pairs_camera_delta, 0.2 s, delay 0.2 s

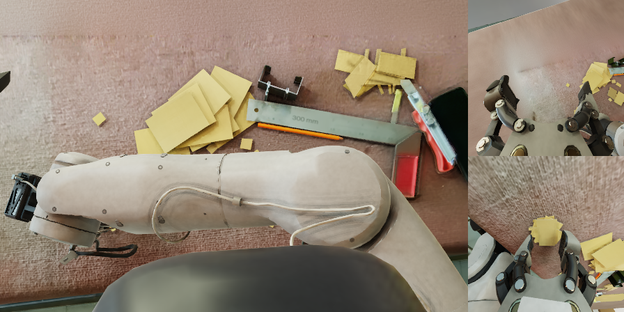R -212 88 905, -9 15 98, 26 -95 17, 53. L -350 -120 706, 19 -68 71, 97 24 -3, 121. Camera 928, 0 -21 -98

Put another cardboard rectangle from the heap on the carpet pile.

R: position x=+13 y=-13 z=-39 rotation rx=-0.3 ry=+0.0 rz=+0.2 grip=+4
